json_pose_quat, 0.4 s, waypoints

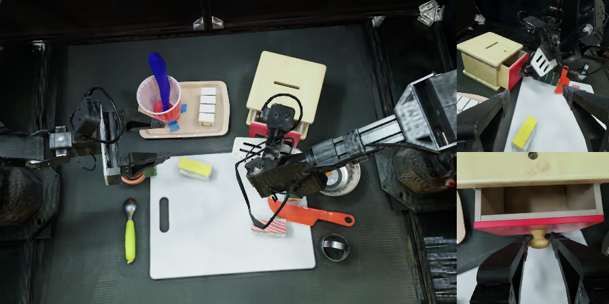R 74 -130 65, 60 -23 -77, -35 -94 0, 24. L 44 95 214, 10 -98 -19, -97 -14 22, 62. Camera -206 -20 882, 31 -1 -95, -7 -100 -1
{"right": {"position": [0.074, -0.130, 0.065], "rotation": [0.062, 0.926, -0.166, 0.335], "gripper": 0.024}, "left": {"position": [0.044, 0.095, 0.214], "rotation": [0.475, 0.628, -0.450, 0.421], "gripper": 0.062}}

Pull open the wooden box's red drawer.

{"right": {"position": [0.054, -0.123, 0.059], "rotation": [0.065, 0.928, -0.161, 0.330], "gripper": 0.012}}
